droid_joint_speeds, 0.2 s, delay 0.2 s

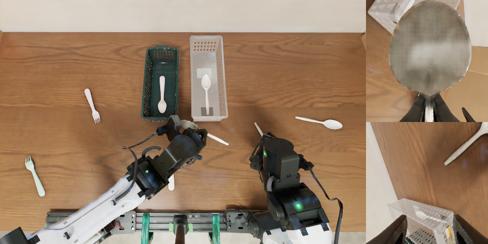R joints 14 48 34 -34 19 114, 254 -253 158, 69 -20 -70, -65 25 -72, 46. L joints -52 84 45 5 -4 -95, 275 -69 153, 58 -60 -55, 41 -37 83, 9. Camera 147 -6 750, 27 0 -96, 0 -100 0

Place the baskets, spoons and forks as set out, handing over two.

[-0.44, 0.43, 0.22, -0.16, -0.38, -0.06, 0.50, 0.29, -0.17, 0.08, -0.68, 0.41, 0.39, 1.00]
